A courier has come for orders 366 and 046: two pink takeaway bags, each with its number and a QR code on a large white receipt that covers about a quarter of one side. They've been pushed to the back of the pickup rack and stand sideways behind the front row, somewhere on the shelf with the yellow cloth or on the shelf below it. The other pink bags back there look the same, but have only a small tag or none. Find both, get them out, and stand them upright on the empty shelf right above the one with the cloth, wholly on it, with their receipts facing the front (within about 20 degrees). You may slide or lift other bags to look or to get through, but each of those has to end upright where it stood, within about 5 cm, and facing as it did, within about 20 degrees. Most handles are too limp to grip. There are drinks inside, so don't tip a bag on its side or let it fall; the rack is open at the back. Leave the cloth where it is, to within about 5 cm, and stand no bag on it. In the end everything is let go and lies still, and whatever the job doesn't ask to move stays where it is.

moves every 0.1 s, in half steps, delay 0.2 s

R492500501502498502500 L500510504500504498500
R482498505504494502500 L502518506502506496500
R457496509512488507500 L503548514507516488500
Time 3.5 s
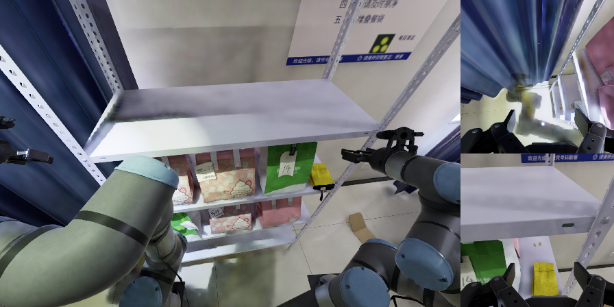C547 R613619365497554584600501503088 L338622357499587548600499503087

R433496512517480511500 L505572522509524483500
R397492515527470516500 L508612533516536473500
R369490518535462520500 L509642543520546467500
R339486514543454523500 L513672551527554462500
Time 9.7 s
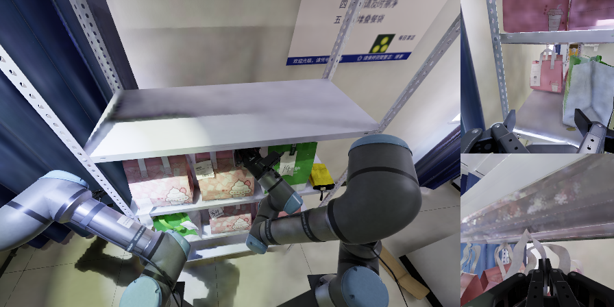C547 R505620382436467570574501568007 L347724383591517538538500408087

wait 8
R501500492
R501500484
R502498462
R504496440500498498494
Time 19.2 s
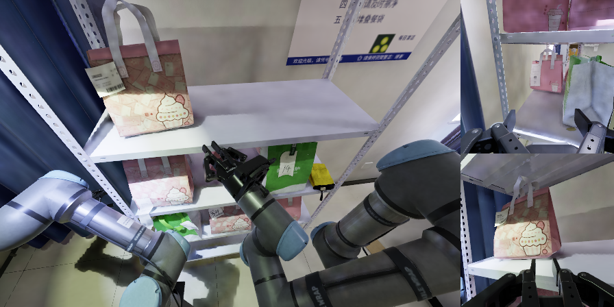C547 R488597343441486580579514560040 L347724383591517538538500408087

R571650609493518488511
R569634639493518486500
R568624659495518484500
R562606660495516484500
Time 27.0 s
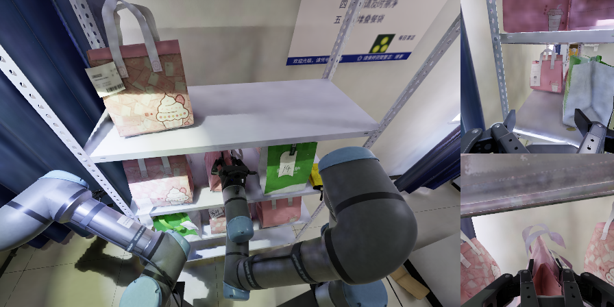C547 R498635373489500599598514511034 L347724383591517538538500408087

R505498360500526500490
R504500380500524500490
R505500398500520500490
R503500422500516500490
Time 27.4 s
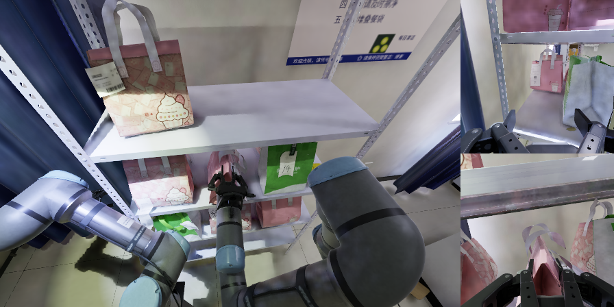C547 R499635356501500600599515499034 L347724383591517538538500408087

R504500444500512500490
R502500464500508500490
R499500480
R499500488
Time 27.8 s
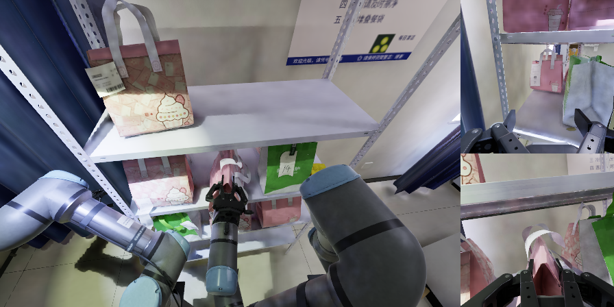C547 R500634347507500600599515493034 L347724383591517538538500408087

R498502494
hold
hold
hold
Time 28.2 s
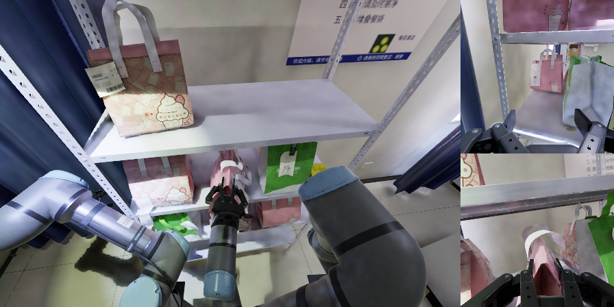C547 R500634345508500600599515492034 L347724383591517538538500408087

hold
R499498490
R499494480500504500490
R501484452500510500490
R503474428500514500490
R508466402498520500490
R513462385498524500490
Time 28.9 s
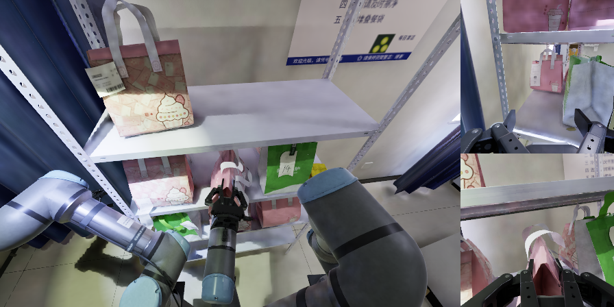C547 R500633342510500599598515490034 L347724383591517538538500408087

R536466374498526498490
R556470369500526498490
R576476373500530498490
R588480377500534500490
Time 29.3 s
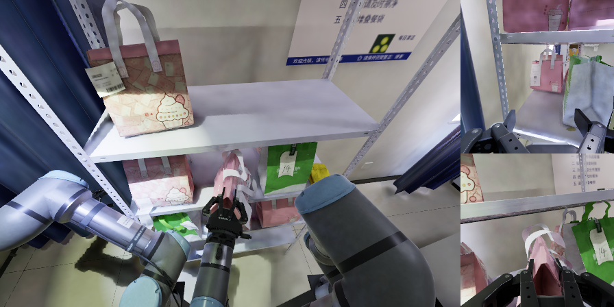C547 R502629328520501598597515480034 L347724383591517538538500408087

R597482394500544500490
R600484406500552500490
R597484430500558500490
R592482448500562500490
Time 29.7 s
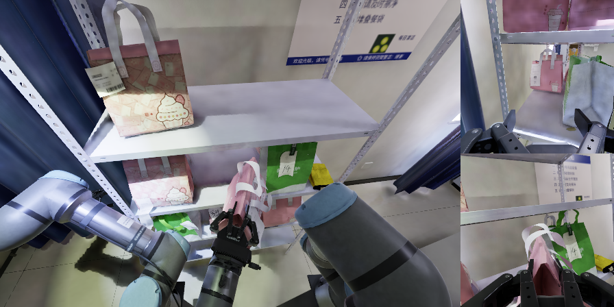C547 R513627314535500594593514465034 L347724383591517538538500408087

R586478471500568500490
R581474491500572500490
R574472507498568500490
R569468518498564500490
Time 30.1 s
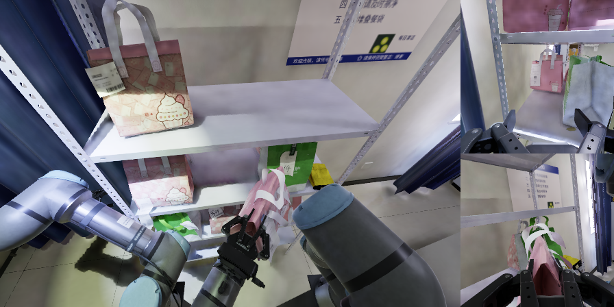C547 R524625308559501581580514442034 L347724383591517538538500408087

R572458537498558500490
R575446555500554500490
R587430576500552500490
R598414592500552500490
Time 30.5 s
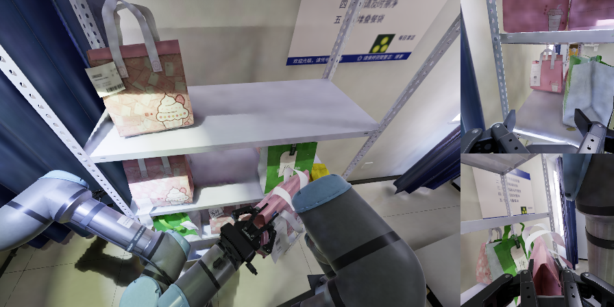C547 R533621311578501563562514423034 L347724383591517538538500408087

R614394596500548500490
R624380594500544500490
R635366589500542500490
R641356583500540500490
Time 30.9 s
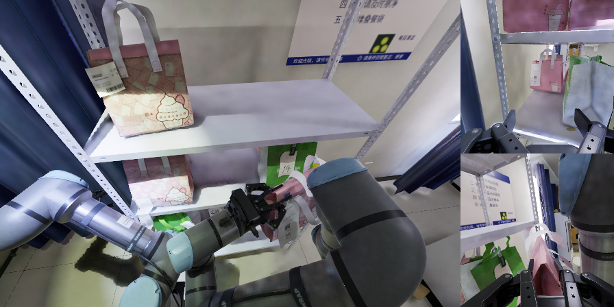C547 R544610322589501545545514412034 L347724383591517538538500408087

R644348573500540500490
R644342567498542500490
R637342553498538500490
R627342544498536500490
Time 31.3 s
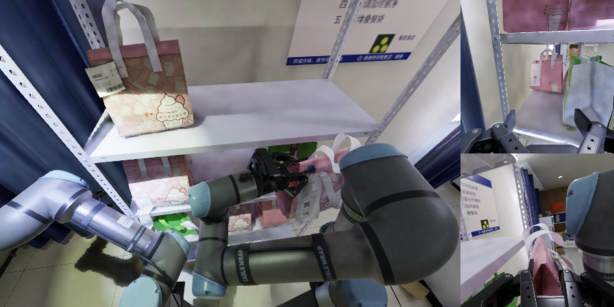C547 R561593332596501529529514405034 L347724383591517538538500408087

R616338528500528500490
R609332517500522500490
R590332508500514500490
R574336501500508500490
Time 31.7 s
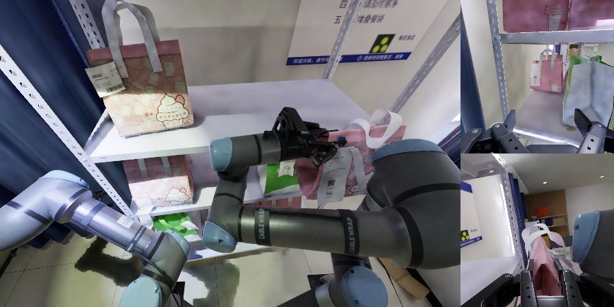C547 R575574337599501516515513402034 L347724383591517538538500408087

R548348499
R528358500500498500490
R505380508
R489400517
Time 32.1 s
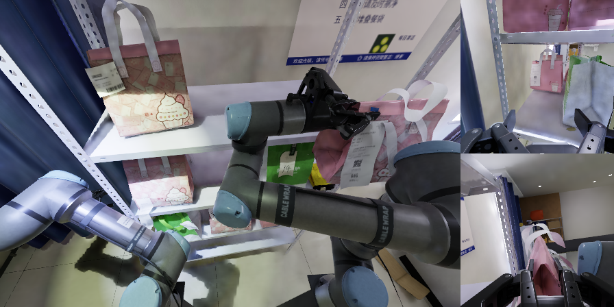C547 R583557337599501512512514402034 L347724383591517538538500408087

R475426539500502500490
R464446556
R460466586500506500490
R459480610
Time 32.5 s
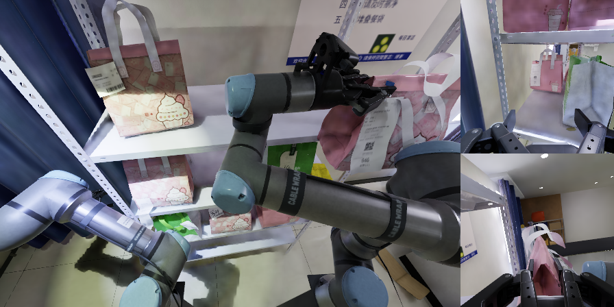C547 R581544340599501513513514402033 L347724383591517538538500408087

R461492636
R462498658500504500490
R465502672
R468504680
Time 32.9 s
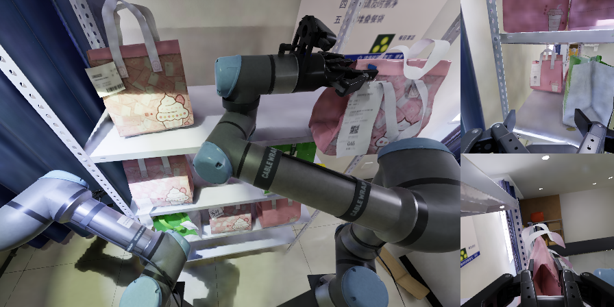C547 R576541353599501511511514402033 L347724383591517538538500408087

R472506683
R476506681
R481508665
R484508649
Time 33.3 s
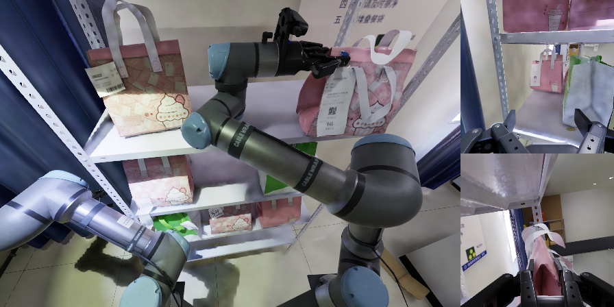C547 R572542375600501510510514401033 L347724383591517538538500408087

R489516616
R492524588
R496528558
R498530536
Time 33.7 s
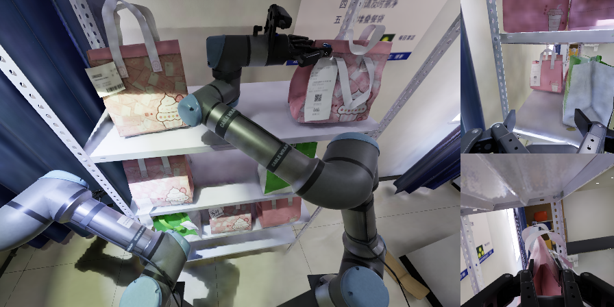C547 R570543391600501510510514401033 L347724383591517538538500408087

R499522522
R499516512
R499512508500500500533
R500510506500500500533
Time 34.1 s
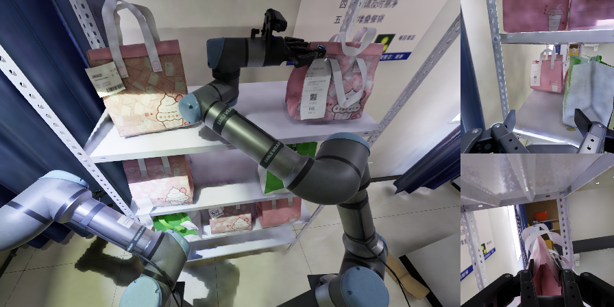C547 R570546395600501510509514401033 L347724383591517538538500408087

R500508506500500500533
R500508506500500500533
R500506506498500500527
R502500502500500500512
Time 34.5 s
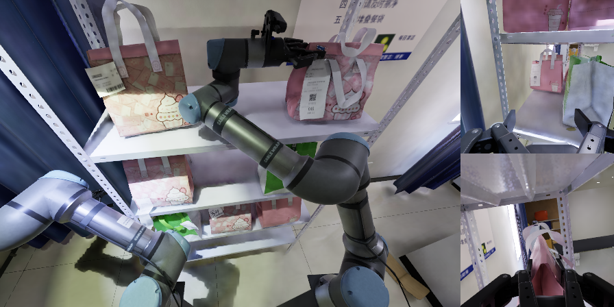C547 R569547396600501510509514401054 L347724383591517538538500408087

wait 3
R492500499500496500500
R482500499500494498500
R456500497500484498500
R434498496500476496500
